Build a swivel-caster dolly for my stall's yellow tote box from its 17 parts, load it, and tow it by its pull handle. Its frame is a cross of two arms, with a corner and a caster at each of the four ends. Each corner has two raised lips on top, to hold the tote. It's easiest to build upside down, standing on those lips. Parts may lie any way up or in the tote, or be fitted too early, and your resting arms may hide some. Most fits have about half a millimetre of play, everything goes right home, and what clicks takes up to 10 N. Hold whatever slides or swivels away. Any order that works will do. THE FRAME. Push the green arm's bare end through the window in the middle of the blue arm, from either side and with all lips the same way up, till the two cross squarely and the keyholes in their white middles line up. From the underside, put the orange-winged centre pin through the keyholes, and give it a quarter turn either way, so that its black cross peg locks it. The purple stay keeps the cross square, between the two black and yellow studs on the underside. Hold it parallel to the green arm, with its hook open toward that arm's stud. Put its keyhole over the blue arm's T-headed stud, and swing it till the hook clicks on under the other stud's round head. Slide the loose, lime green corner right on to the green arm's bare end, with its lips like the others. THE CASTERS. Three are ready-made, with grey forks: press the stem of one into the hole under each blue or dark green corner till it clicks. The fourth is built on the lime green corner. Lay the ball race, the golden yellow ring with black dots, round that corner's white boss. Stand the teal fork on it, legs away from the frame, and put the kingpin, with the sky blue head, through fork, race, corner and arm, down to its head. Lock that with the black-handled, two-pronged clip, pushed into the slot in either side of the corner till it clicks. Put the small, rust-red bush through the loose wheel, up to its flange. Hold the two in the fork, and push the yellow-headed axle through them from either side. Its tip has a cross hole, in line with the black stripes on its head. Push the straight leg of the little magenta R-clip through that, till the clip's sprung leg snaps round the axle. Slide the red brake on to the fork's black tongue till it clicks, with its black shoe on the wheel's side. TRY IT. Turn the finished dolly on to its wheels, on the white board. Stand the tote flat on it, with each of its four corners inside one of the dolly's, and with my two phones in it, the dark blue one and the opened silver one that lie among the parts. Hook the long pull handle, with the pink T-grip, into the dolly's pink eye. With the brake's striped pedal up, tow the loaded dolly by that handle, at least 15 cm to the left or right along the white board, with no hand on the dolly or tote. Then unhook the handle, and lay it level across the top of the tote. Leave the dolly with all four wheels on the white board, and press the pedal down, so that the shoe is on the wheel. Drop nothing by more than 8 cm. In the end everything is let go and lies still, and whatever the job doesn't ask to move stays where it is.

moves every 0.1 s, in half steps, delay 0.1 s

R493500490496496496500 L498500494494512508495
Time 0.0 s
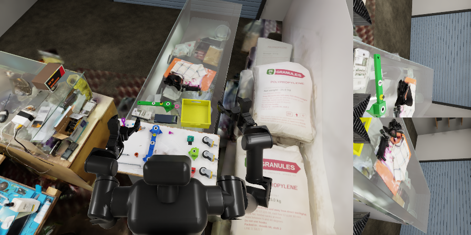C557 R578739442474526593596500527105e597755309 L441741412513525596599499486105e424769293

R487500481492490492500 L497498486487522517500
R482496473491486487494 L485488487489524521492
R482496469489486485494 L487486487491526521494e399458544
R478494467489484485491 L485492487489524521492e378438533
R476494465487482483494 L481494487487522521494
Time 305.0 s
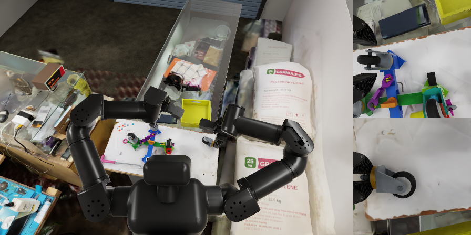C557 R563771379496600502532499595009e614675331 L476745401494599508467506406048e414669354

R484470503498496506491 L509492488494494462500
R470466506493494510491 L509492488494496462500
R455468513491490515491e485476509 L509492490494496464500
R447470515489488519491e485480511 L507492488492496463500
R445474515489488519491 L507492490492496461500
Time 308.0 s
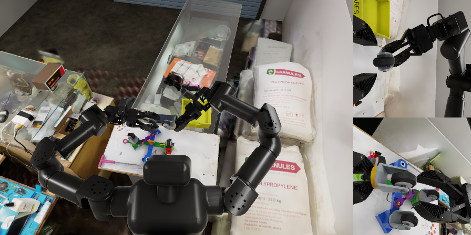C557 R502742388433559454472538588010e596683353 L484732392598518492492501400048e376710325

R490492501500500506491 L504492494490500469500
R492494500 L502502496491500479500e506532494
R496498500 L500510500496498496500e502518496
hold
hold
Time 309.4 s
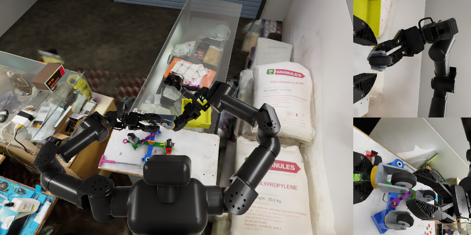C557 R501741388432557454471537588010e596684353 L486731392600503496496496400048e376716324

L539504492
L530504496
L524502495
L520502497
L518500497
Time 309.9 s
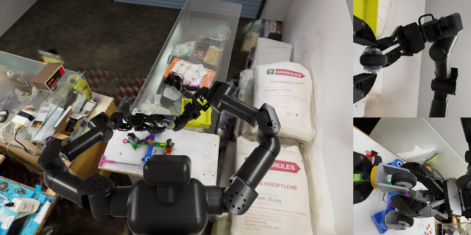C557 R501741388432557454471537588010e596684353 L494732391600503495495496400048e378717327

L516500497
L514500497
L514502499
L514502499
L508500498498500500460
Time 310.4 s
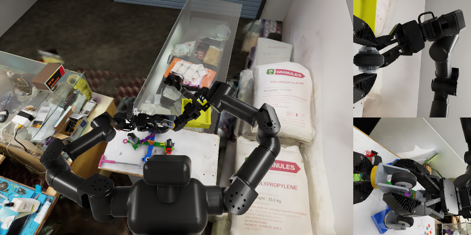C557 R501741388432557454471537588010e596684353 L497732390600503495495496400048e379718328

L504500498498500500460
L502500498500500500461
L502500498500500500460
L502500498500500500460
hold
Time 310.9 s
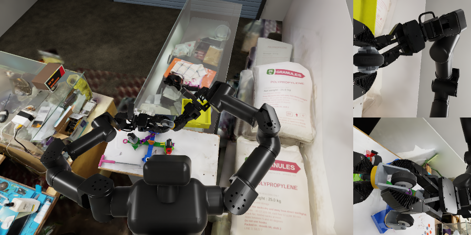C557 R501741388432557454471537588009e596684353 L497732390600503496496495400040e379718328

hold
hold
hold
R500500500500500500514
R500500500500500500512
R500500500500498500510
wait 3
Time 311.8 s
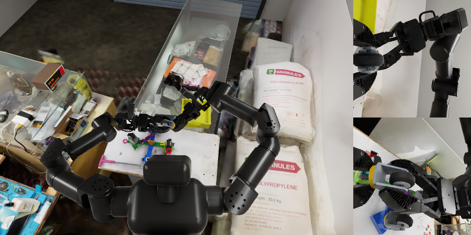C557 R501741388432556453470537588020e596684353 L498732390600503495496495400040e379718328

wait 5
R506496504
R512490507
R519484515 L494496494502502504490
R527478520 L489494487502502508490
R531474524 L474484468507506518490
R529474524 L463476452510508529490
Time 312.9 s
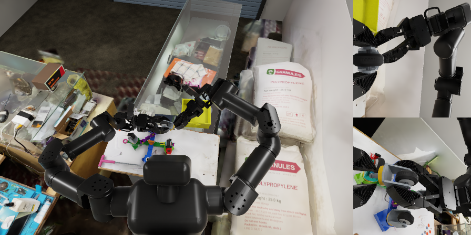C557 R505737391432556452470537588020e596683353 L495732387599511493493496400040e377714326

R517486515 L476476470509504519490
R512492509 L476484467509508519490
R513490509 L465496452508510529490
R510492509 L457496449512512531490
R504498504 L457504445512514531490
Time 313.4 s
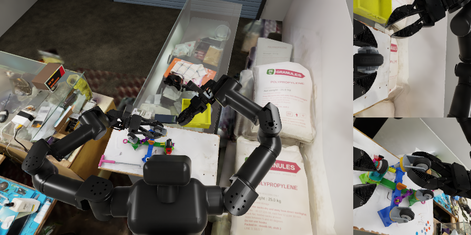C557 R509734394432556453470537588020e596682352 L486729375593535487485502401040e372705319

L459520447510514529490
L463528450510514527490
L476524467505508518490
L478528469503508516490
L470540464505512520490
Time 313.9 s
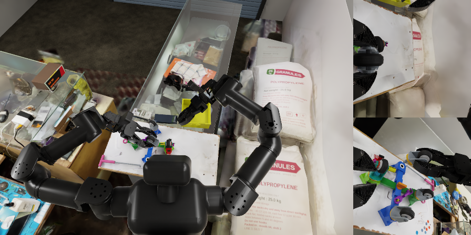C557 R509734394432556453470537588020e596682352 L477736365581555481474504403040e369701314

L472540464503512520490
L478534471501508514490
L483528477501506510490
L487526479501506510490
L489520481500506508490
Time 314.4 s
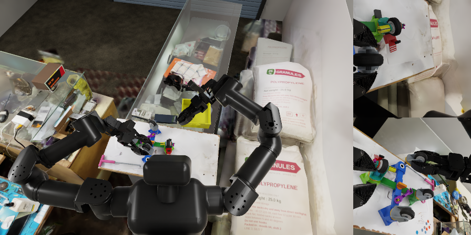C557 R509734394432556453470537588020e596682352 L472744358571566477466503406040e368700311

L491516485500504506490
L493514490
L493514488500504504490
L493514490500504506490
L495512490
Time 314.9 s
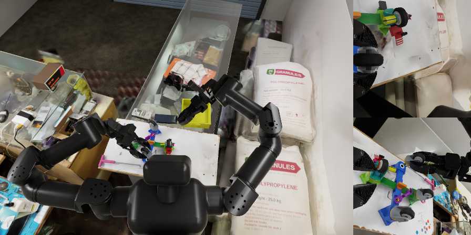C557 R509734394432556453470537588020e596682352 L469748356567569475463502407040e368700310

L497510490500502504490
L496506492
L498502496
hold
hold
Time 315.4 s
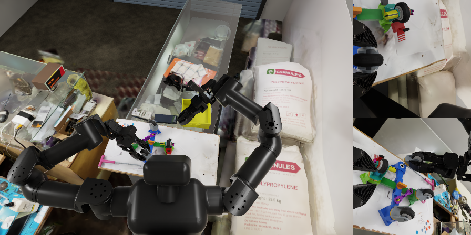C557 R509734394432556453470537588020e596682352 L469749355566571474462502407040e368700310

L500504500
L498506500500500498490
L498506500
L498508502498500498490
L500508502
L500510500
L500512500
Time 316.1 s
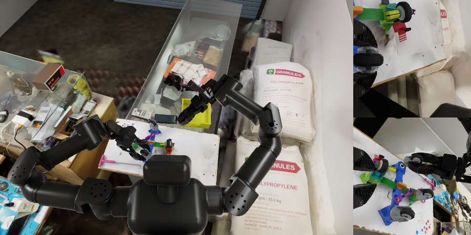C557 R509734394432556453470537588020e596682352 L469751355567570474462502408040e368701310

L500512500
L500514500
L500514500
L500516500
L500518498
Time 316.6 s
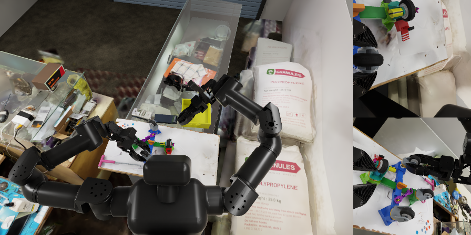C557 R509734394432556453470537588020e596682352 L469754355567570474462502408040e368701310

L500518498
L500516500
L500512500
L500514498
L500516498
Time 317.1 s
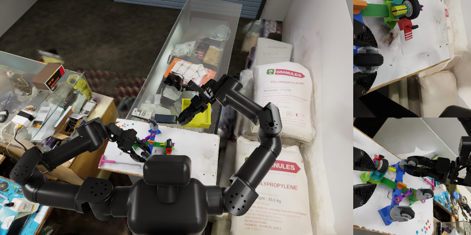C557 R509734394432556453470537588020e596682352 L469757355567570474462502408040e368702310

L500514500
L500510500
L498510500
L498510500
L498510500
L498510500
L498510500
L498510500
L498510500
L498510500500498500514
L498510500500498500509
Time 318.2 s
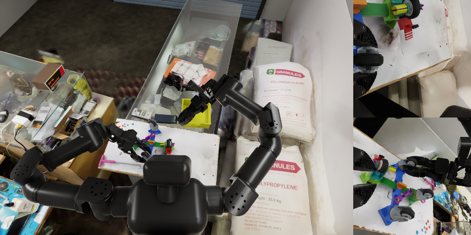C557 R509734394432556453470537588020e596682352 L469758355568569474462503408041e368703310

L498510498498500502507
hold
hold
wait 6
L479480509
L459458516
